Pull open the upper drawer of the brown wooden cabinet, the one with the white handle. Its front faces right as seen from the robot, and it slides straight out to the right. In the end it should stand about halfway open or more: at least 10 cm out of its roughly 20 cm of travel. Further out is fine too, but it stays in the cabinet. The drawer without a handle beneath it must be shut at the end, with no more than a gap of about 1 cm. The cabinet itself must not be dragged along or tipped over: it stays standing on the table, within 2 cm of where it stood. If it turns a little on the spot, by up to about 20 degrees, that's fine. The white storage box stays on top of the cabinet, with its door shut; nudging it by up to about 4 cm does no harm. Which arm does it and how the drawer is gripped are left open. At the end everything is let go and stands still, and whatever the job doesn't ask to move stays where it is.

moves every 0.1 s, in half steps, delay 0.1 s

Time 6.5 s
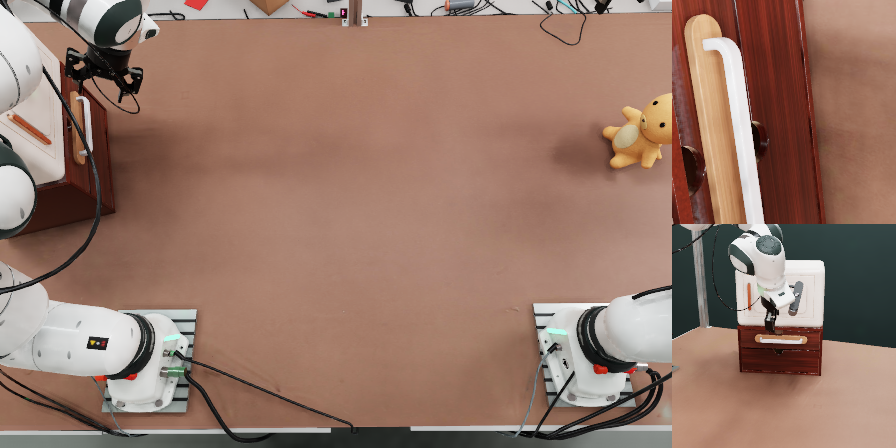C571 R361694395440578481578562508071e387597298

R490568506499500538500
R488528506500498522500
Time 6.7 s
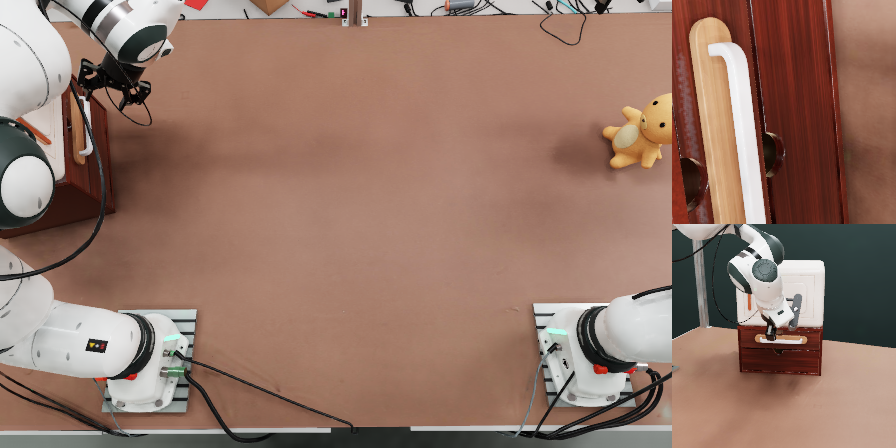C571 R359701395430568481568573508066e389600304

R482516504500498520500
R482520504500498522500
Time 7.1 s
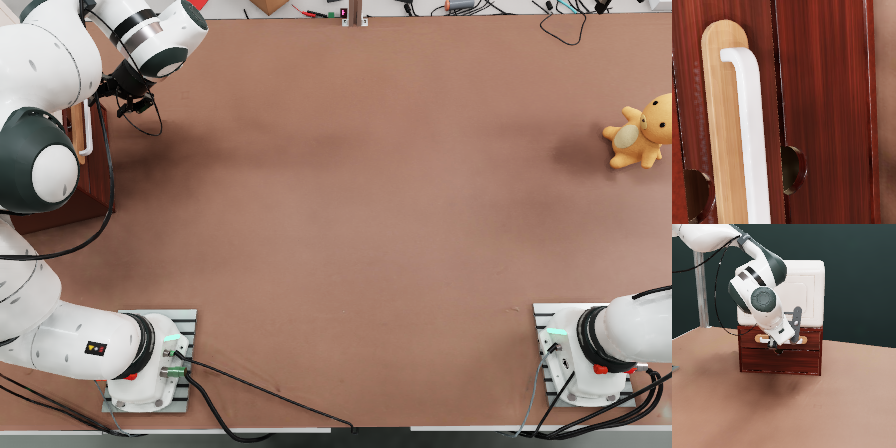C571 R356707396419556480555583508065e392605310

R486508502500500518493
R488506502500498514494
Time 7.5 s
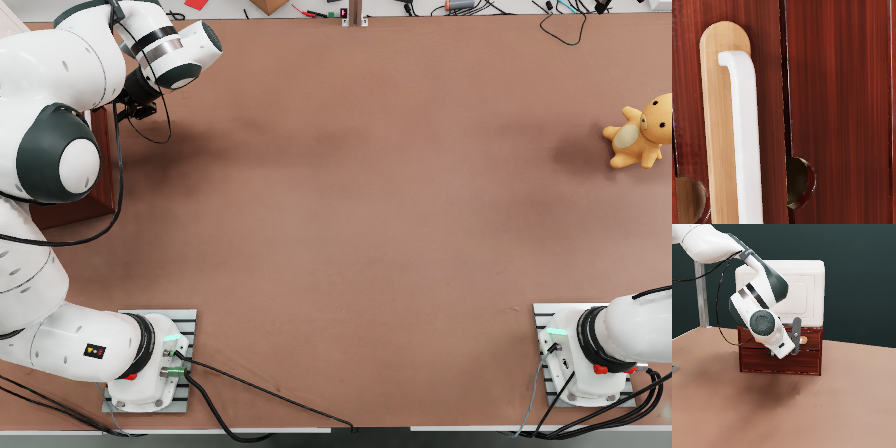C571 R354711396413545479545589507058e395610316

R496506502502500508500
R494504502502498510500
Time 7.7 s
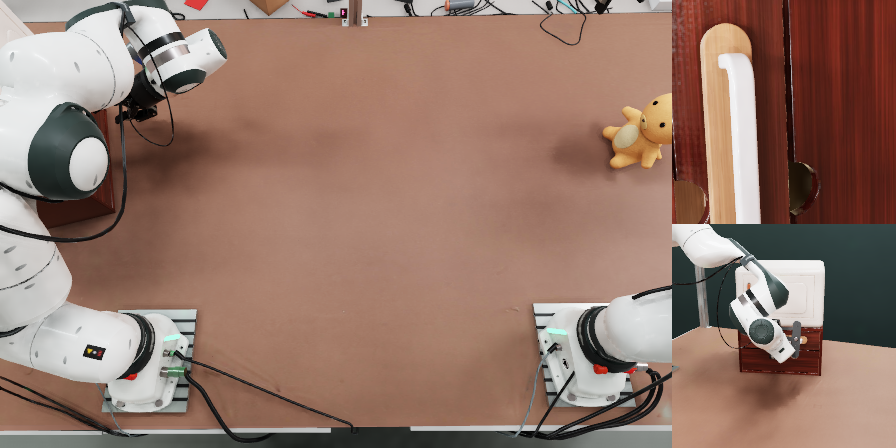C571 R353712396411541479541591507057e396612317

R490504500500500516500
R494506500498500514500
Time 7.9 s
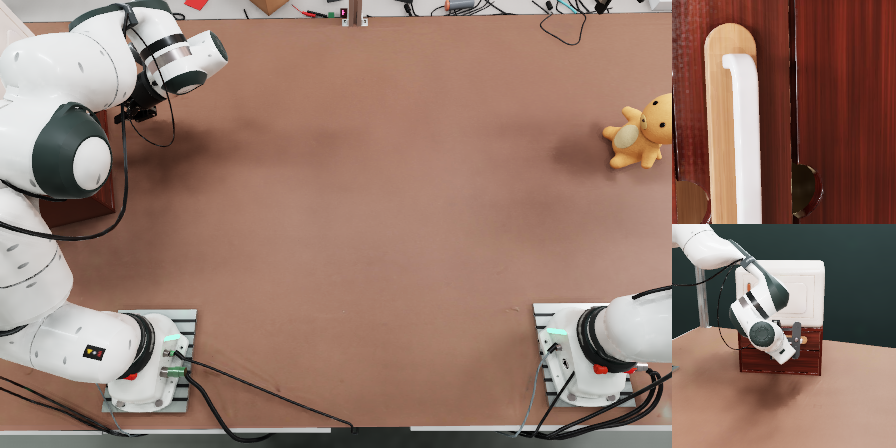C571 R352712396410538479537592508057e397613318

R500506502
R498494504
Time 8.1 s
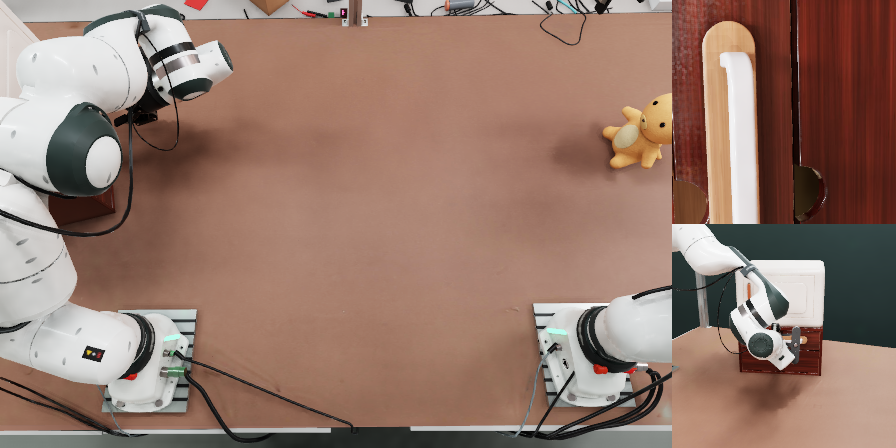C571 R352714396408534479533594507057e398615320

R498494500
hold
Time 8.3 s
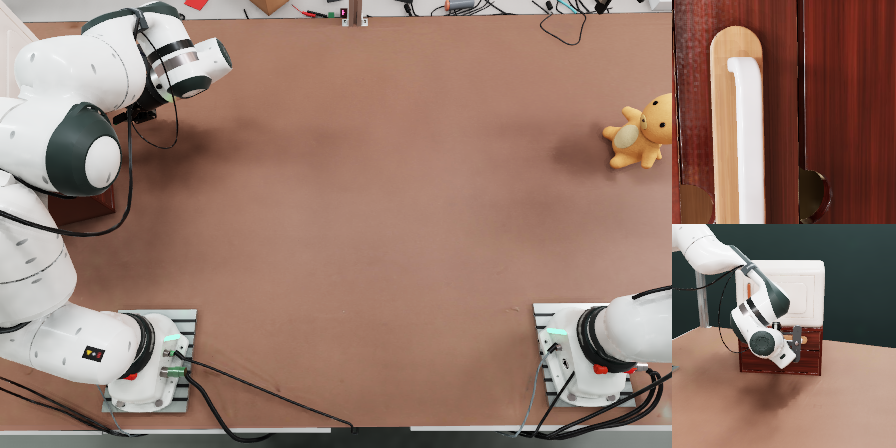C571 R352713396408534479533594507057e398615320

hold
hold
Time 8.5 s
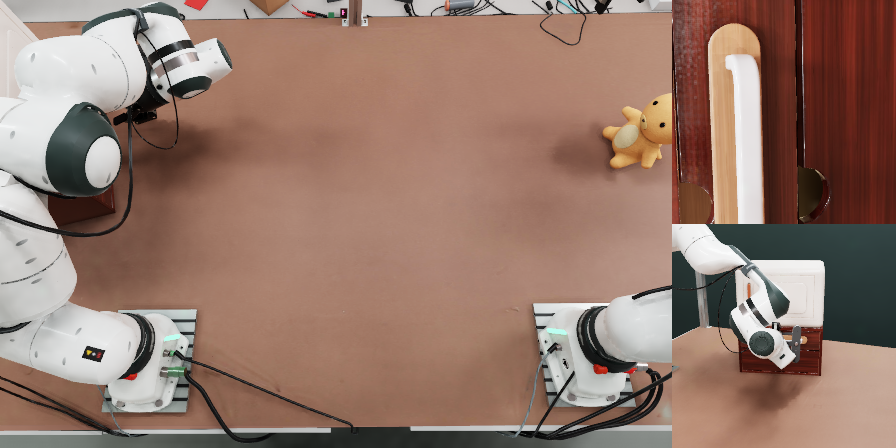C571 R352713396408534479533594507057e398615320

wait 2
R478506496502500500495
R458510489502500500495
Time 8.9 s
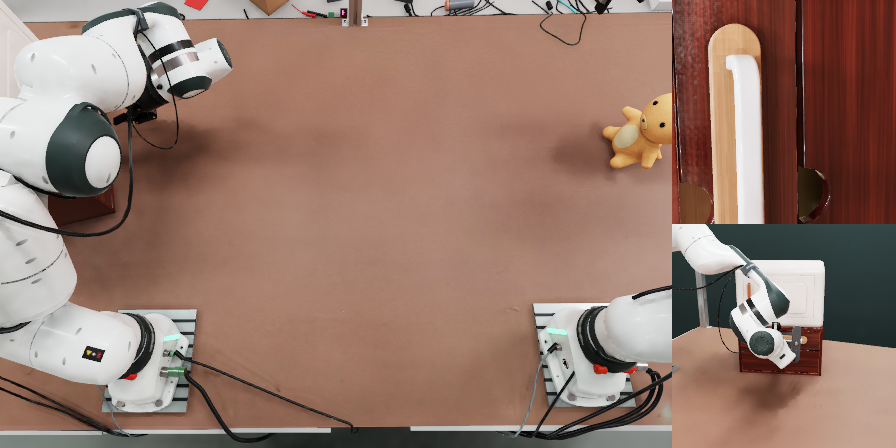C571 R352713396409534478533594507057e398615320

R462510491
R472506494500500500490
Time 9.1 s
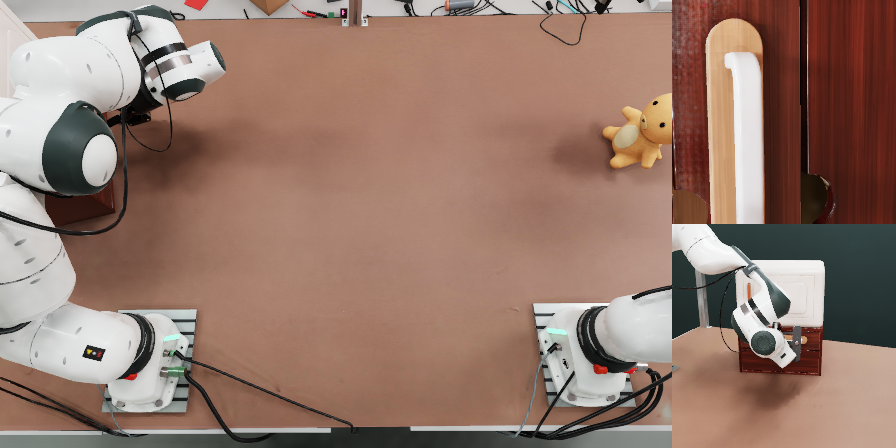C571 R345715394409535478534594508052e396614320

R478504496500502502490
R470506491500500502492
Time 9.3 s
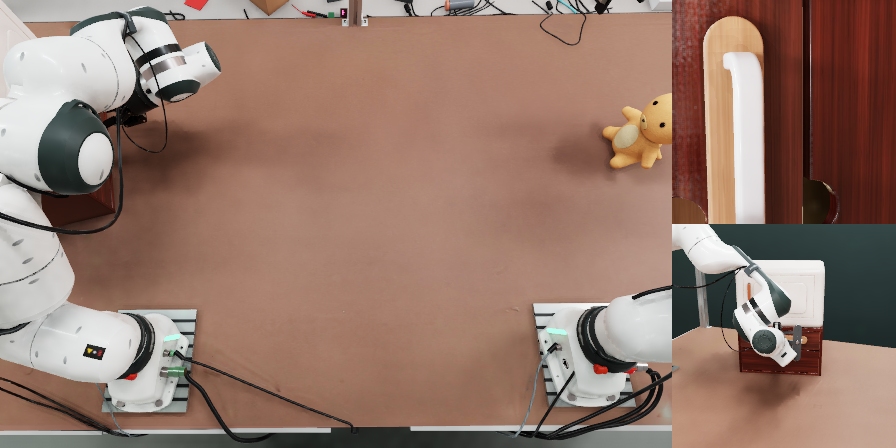C571 R345715394409534478533594508046e395614320

R472508494
R486500498
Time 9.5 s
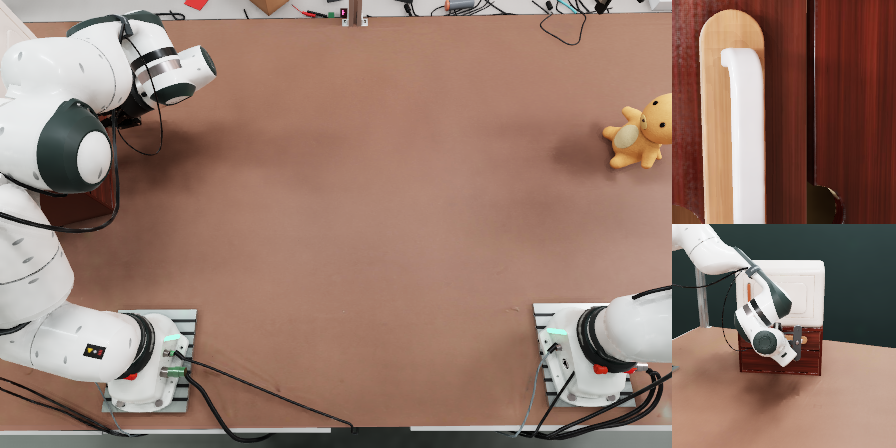C571 R341716393409534477533594508042e394614320

R490502498500502500491
R488504498500502500491
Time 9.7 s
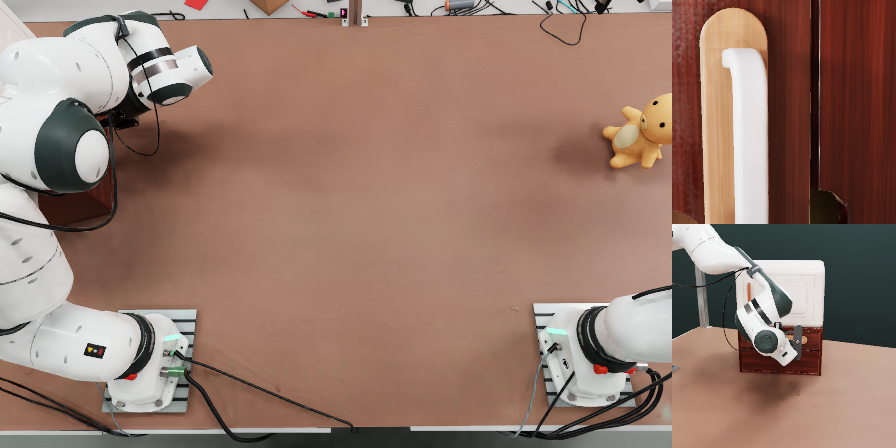C571 R340716393409534478533594508041e394614320

R484504498500502500493
R484504498
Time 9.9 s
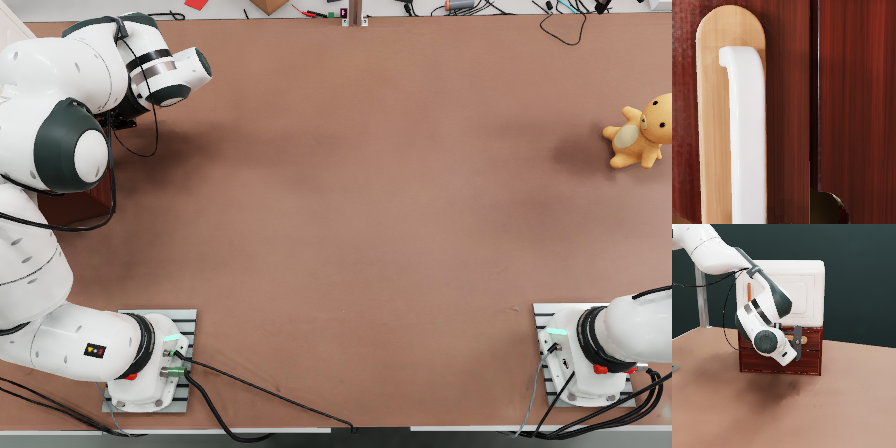C571 R339717392409534478533594508033e394613319

R488502498
R492502498500500502467
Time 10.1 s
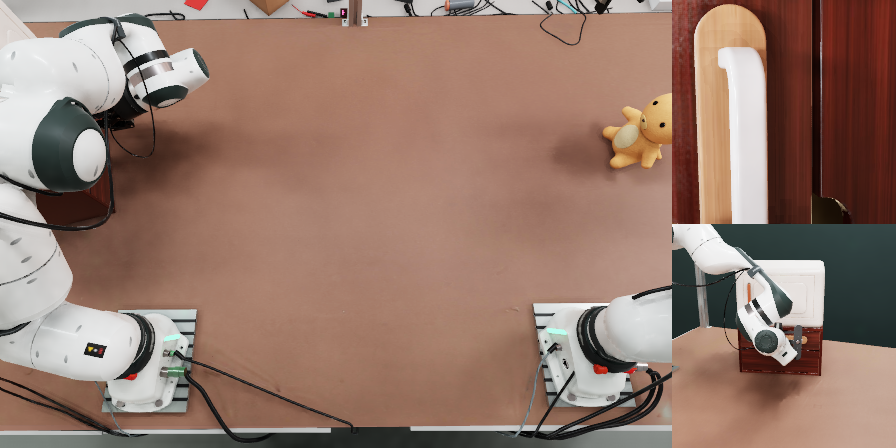C571 R337717392409534478533594508033e393613319

R494500500502500502467
R496500500500500500469
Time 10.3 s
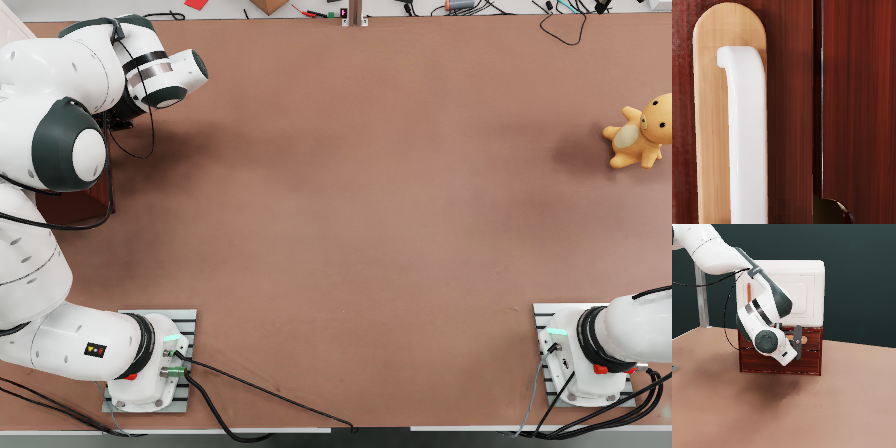C571 R337717392409534478533594509022e393613320

R494500500500502500478
R494494498500500502484
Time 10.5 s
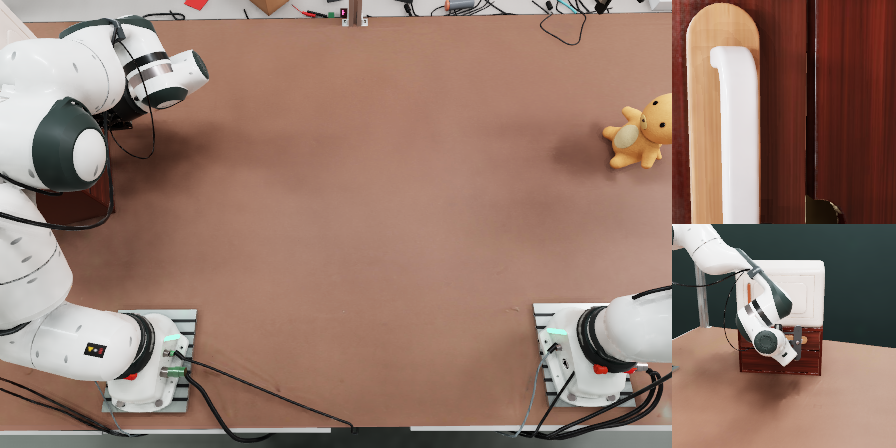C571 R337718392409535478534594509016e393613320

R494494498500500502484
R494494498500500502484
R494494498
R494494498
R494494498
R512494502
R528496506
R558496513
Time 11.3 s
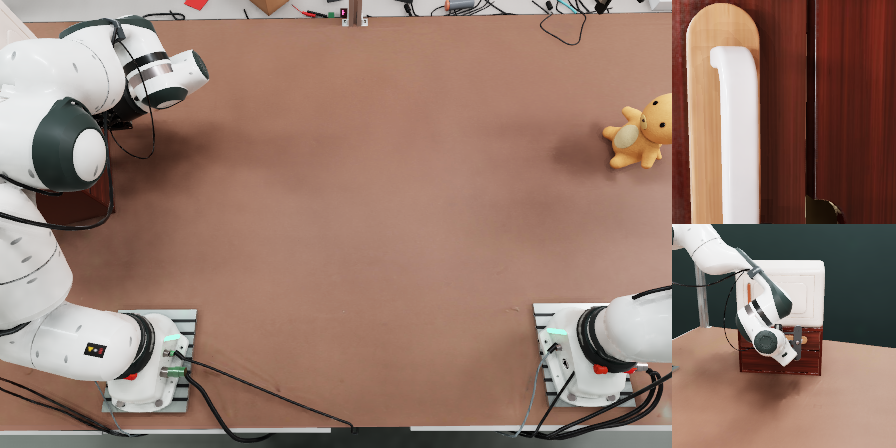C571 R338718392409535479534594509016e394614320

R576496517
R556496513
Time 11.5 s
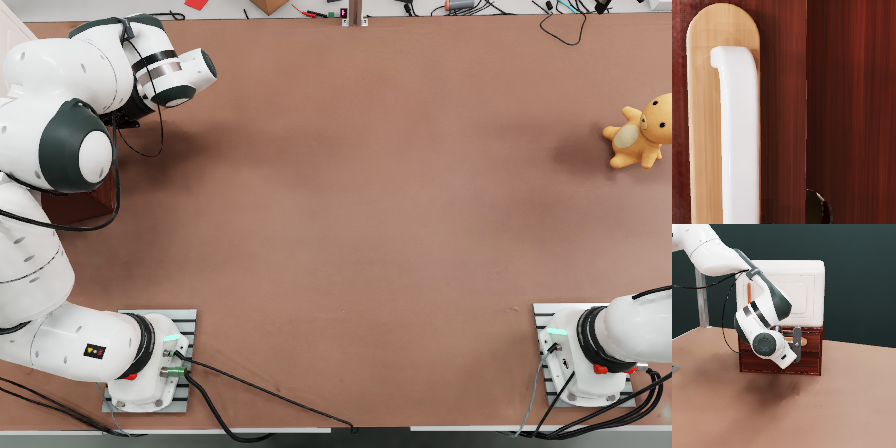C571 R344718394409535479533594509016e396615320

R550496511
R554496511
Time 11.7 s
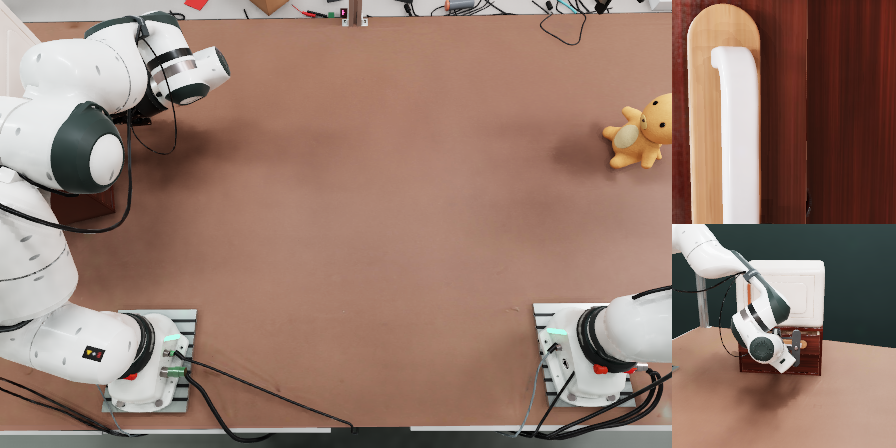C571 R350718395408534479533594509016e398617321

R556496511
R552496511
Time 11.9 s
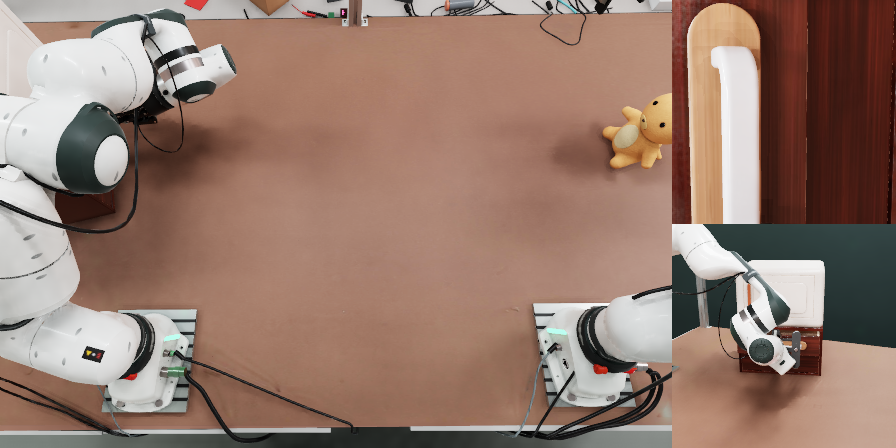C571 R355718397409534479533594509016e400618322

R536496507
R536498507
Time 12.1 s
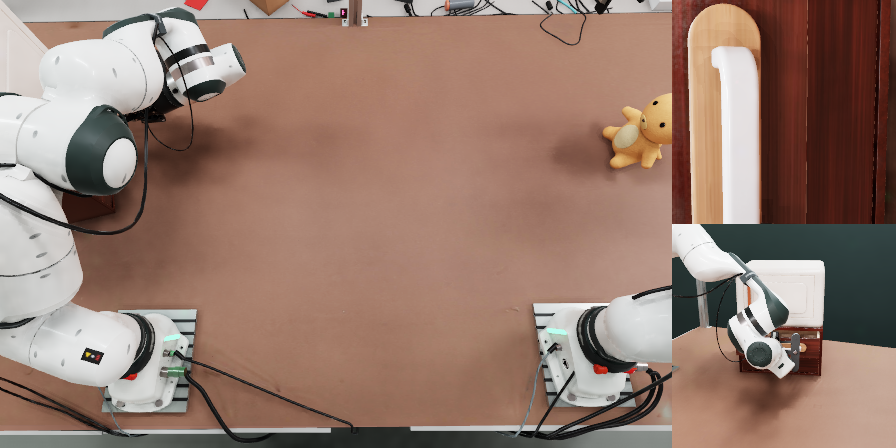C571 R360718398408534479533594509016e402620323

R536498507
R528498504
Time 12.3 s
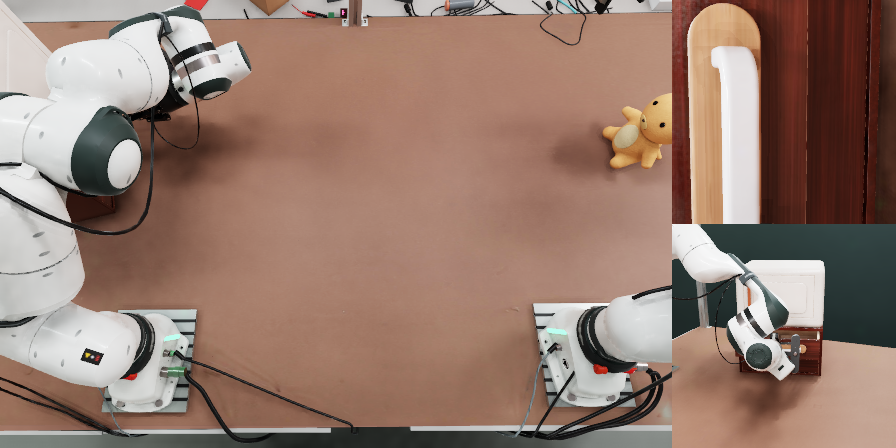C571 R363718399408534479533594509016e403621323

R522498502
R520498502
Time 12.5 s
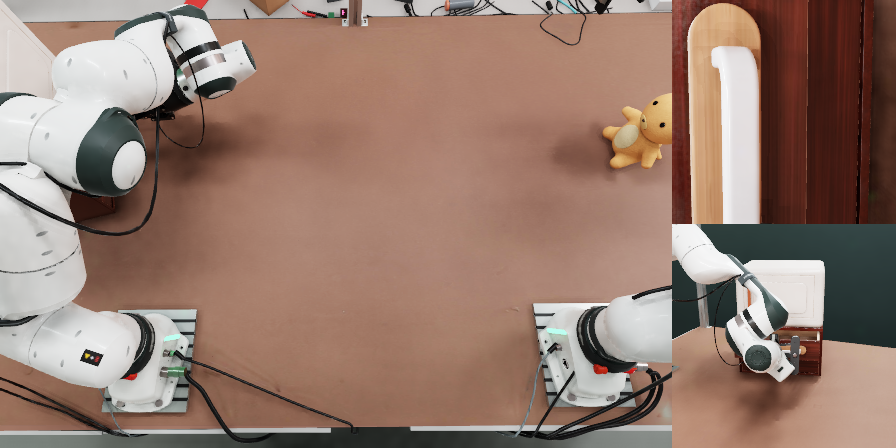C571 R365718399408534479533594509016e404621324

R520498502
R520498502
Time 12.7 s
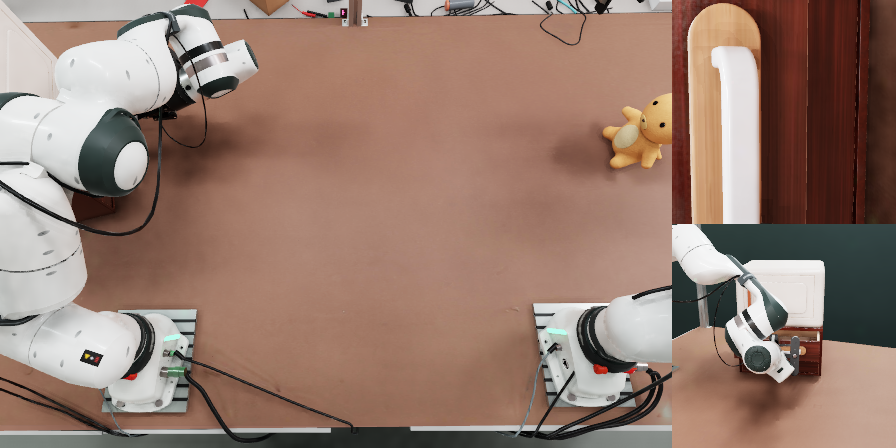C571 R366718399408534479533594509016e404622324

R518498500
R516498500
